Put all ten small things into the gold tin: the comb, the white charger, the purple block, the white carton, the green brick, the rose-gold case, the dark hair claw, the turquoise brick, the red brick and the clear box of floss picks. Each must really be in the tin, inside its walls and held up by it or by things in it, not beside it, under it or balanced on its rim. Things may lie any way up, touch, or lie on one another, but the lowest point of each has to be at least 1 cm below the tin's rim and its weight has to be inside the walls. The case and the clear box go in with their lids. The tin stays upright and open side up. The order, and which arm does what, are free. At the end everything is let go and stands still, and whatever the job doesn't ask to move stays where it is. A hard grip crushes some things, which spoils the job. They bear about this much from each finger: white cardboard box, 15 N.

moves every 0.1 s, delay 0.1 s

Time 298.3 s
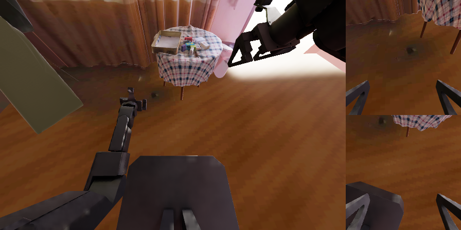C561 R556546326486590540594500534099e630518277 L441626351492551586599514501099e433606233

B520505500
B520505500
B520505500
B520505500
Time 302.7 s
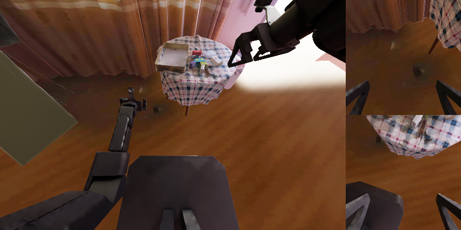C560 R558546333486591540594500533099e632517283 L442625359492551586599514501099e434605241

B520505500
B520505500
B520505500
B520505500
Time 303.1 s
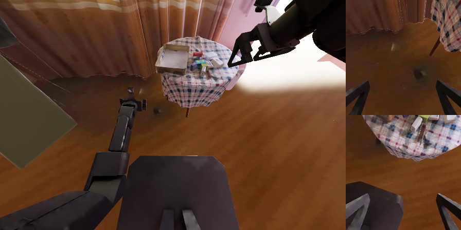C560 R557548326486591540594500534099e630520276 L441628352492551586599514501099e433607234

B520505500
B520505500
B520505500
B520505500
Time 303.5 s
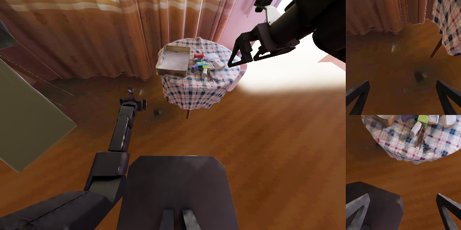C560 R555548327485591540593500536099e630519279 L439627351490551586599514503099e433607232

B521505500
B521505500
B521505500
B520505500
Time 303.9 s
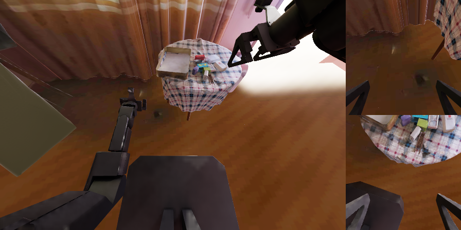C560 R558546327486591540594500533099e631518277 L442626354493551586599514500099e433605236

B520505500
B520505500
B520505500
B520505500
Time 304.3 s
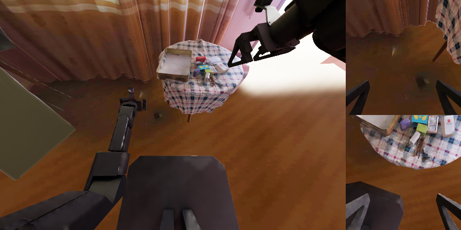C560 R555548324485591540594500534099e629519275 L439627348491551586599514502099e432607230

B520505500
B520505500
B520505500
B520505500
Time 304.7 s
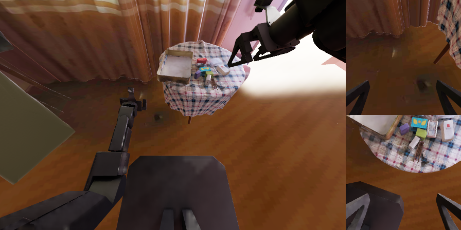C560 R556544329486591540594500533099e630515279 L440623355492551586599514501099e432603237

B520505500
B520505500
B520505500
B520505500
